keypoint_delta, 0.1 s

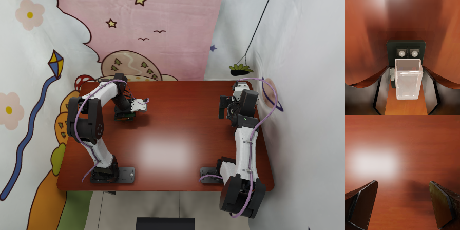R 251 824 445, 1 66 75, 100 0 -1, 82. L -266 934 477, 18 98 -5, 0 -5 -100, 48. Camera 970, -2 89 46, 100 2 0

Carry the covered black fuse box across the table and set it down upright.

R500500500495500500504500499 L476489486506504525507496502
